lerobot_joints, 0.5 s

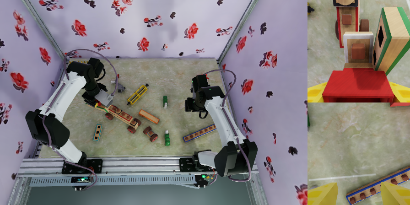R joints 8 75 67 -68 3 10, 257 -278 160, 24 -3 -97, -5 -100 2, 48. L joints -17 98 96 -86 0 104, 298 213 182, 2 -1 -100, -85 52 -2, 51. Camera -121 -44 912, 48 -3 -88, -2 -100 2
{"right_j1.pos": 7.7, "right_j2.pos": 74.9, "right_j3.pos": 66.7, "right_j4.pos": -68.1, "right_j5.pos": 3.4, "right_j6.pos": 10.1, "right_grip.pos": 51, "left_j1.pos": -17.1, "left_j2.pos": 97.9, "left_j3.pos": 95.8, "left_j4.pos": -86.1, "left_j5.pos": 0.1, "left_j6.pos": 104.2, "left_grip.pos": 55}

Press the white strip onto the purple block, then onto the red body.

{"right_j1.pos": 7.7, "right_j2.pos": 74.9, "right_j3.pos": 66.7, "right_j4.pos": -68.1, "right_j5.pos": 3.4, "right_j6.pos": 10.1, "right_grip.pos": 51, "left_j1.pos": -17.1, "left_j2.pos": 99.4, "left_j3.pos": 94.2, "left_j4.pos": -84.3, "left_j5.pos": -0.1, "left_j6.pos": 104.2, "left_grip.pos": 11}
